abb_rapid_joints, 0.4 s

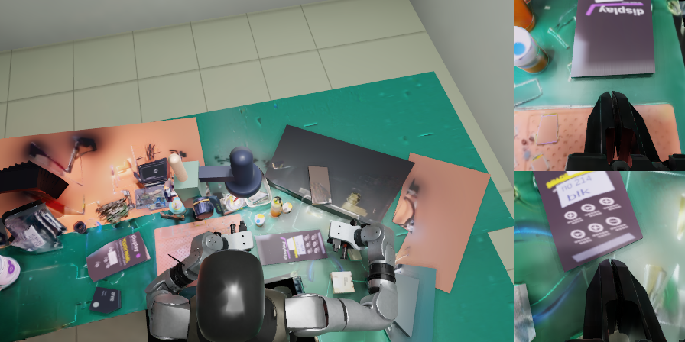R joints -4 -66 0 16 15 -7 80, 203 -264 33, 13 57 -81, 97 -24 -2, 0. L joints -27 24 -41 -38 22 71 -67, 187 -23 32, 6 -64 -76, -99 -11 1, 0. Camera -19 -32 1066, 40 -2 -91, -3 -100 1
T_ROB_R: MoveAbsJ [-3.6,-65.7,0.1,16.2,14.7,-6.9,79.6], vmax, fine, tool0;
T_ROB_R: g_MoveTo 0.0;
T_ROB_L: MoveAbsJ [-27.3,24.4,-40.6,-37.8,21.6,71.0,-67.1], vmax, fine, tool0;
T_ROB_L: g_MoveTo 0.0;

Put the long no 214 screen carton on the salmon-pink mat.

T_ROB_R: MoveAbsJ [-10.3,-61.9,4.9,26.6,9.7,-17.1,82.4], vmax, fine, tool0;
T_ROB_L: MoveAbsJ [-30.4,19.3,-48.5,-34.2,25.4,78.3,-63.2], vmax, fine, tool0;
